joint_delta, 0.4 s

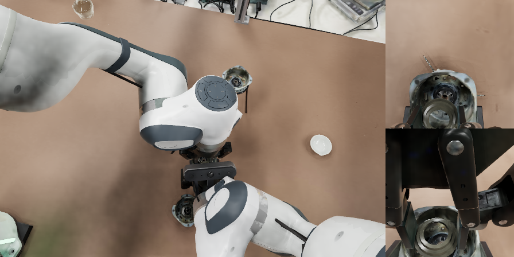R joints 72 34 -8 -119 -104 149 144, 346 14 32, 72 23 -66, 31 -95 0, 76. L joints -30 34 -27 -110 22 137 -87, 351 19 63, -2 1 -100, 30 -95 -1, 39. Camera 147 1 757, 38 9 -92, 25 -97 0

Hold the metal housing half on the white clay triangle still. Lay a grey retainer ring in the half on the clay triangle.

R500500500500500500500488 L496504508498511514502461
